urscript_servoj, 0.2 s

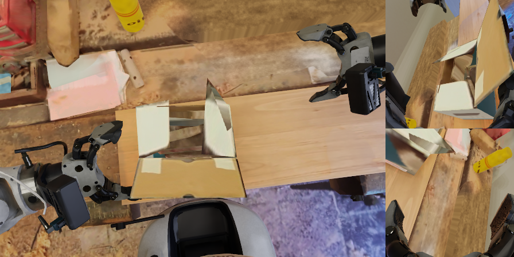R joints 56 -22 -48 -95 -70 -53 -45, 423 -213 291, 11 86 -50, 80 22 56, 120. L joints -25 -1 32 -129 58 -25 35, 299 103 290, 13 -99 -7, -83 -7 -56, 119. Camera 235 13 801, 20 -3 -98, -14 -99 0
servoj([0.9781, -0.3842, -0.8432, -1.6531, -1.2279, -0.9218, -0.7918]) # right
rq_move(0) # right
servoj([-0.4377, -0.0250, 0.5628, -2.2451, 1.0165, -0.4348, 0.6054]) # left
rq_move(2) # left

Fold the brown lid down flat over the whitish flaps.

servoj([-0.5040, -0.1458, 0.4964, -2.1492, 0.8991, -0.4989, 0.5300]) # left
rq_move(1) # left
